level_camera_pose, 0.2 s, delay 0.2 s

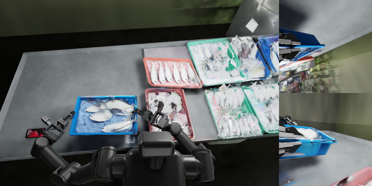R -41 1137 524, -83 26 49, 27 96 -5, 11. L -508 1125 503, 45 24 86, 38 -92 6, 10. Camera 1321, -2 86 51, 100 2 0
R490784381417526549527596495011 L373781376545524586538408506010

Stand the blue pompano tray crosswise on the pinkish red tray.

R488777381415519549522598499000 L374777377546520587538408501000
